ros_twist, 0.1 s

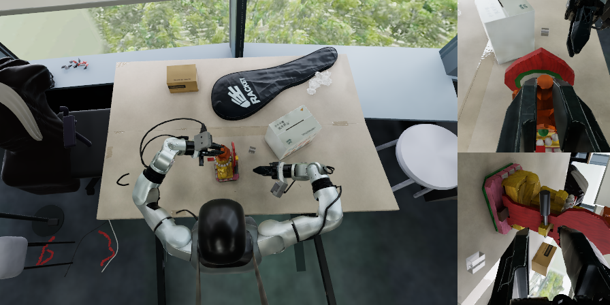R 241 -133 136, 18 85 -49, 0 50 87, 25. L 302 -3 221, 4 -91 -42, -100 -4 0, 12. Camera 3 -15 1039, 33 -2 -94, -6 -100 0

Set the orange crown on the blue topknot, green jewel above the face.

right_twist: {linear: {x: 0.000, y: 0.000, z: 0.000}, angular: {x: 0.00, y: 0.00, z: 0.00}}
right_gripper: {position: 0.026}
left_twist: {linear: {x: 0.002, y: 0.001, z: -0.014}, angular: {x: 0.00, y: 0.00, z: 0.00}}
left_gripper: {position: 0.000}
